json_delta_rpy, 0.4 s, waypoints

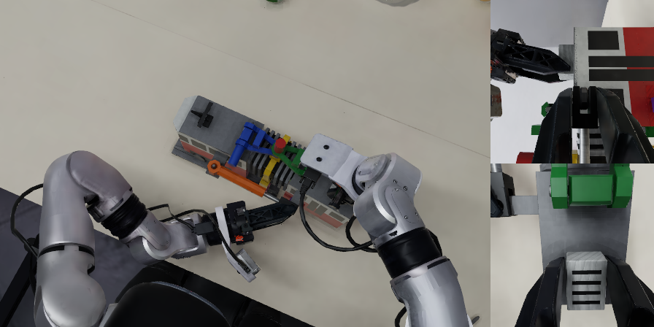R 319 -101 146, 4 27 -96, 99 -12 1, 30. L 256 -49 122, 60 -80 -1, 1 3 -100, 17. Camera 105 -42 946, 23 10 -97, 40 -92 0

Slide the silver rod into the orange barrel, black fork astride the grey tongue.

{"right": {"position": {"x": 1.0, "y": 0.3, "z": -0.4}, "rotation": {"roll": -0.1, "pitch": 0.2, "yaw": -0.3}, "grip": 0.51}, "left": {"rotation": {"roll": 0.1, "pitch": -0.1, "yaw": 0.0}, "grip": 0.39}}
